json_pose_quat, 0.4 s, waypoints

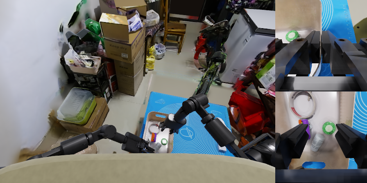R 470 -187 149, 10 10 -99, -29 -95 -13, 44. L 355 -84 113, -11 -76 -64, -97 22 -10, 3. Base. Camera 121 0 969, 64 0 -77, 0 -100 0
{"right": {"position": [0.470, -0.187, 0.149], "rotation": [0.058, -0.986, 0.148, -0.040], "gripper": 0.044}, "left": {"position": [0.355, -0.084, 0.113], "rotation": [0.302, 0.546, -0.721, 0.301], "gripper": 0.003}, "base": [0.000, 0.000, 0.000]}

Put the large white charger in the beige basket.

{"right": {"position": [0.452, -0.259, 0.207], "rotation": [0.041, -0.990, 0.133, -0.018], "gripper": 0.045}, "left": {"rotation": [0.302, 0.546, -0.721, 0.302], "gripper": 0.000}}
